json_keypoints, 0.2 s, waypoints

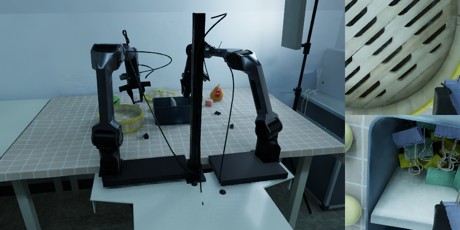R 378 -50 143, 13 16 -98, -98 -13 -16, 31. L 348 190 134, 10 -8 -99, 15 -98 10, 31. Camera -801 186 565, 90 -13 -41, -14 -99 0
{"right": {"points": [361.6, -69.6, 260.6, 402.6, -46.7, 147.3, 352.9, -53.4, 139.3]}, "left": {"points": [335.6, 199.5, 253.2, 351.6, 164.7, 136.6, 344.2, 214.7, 131.7]}}

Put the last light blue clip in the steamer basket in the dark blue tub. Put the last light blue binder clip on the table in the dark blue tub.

{"right": {"points": [369.2, -55.7, 222.3, 404.4, -34.8, 107.7, 364.3, -38.4, 102.0]}, "left": {"points": [337.6, 174.5, 267.1, 360.2, 141.4, 152.3, 349.0, 179.4, 146.1]}}
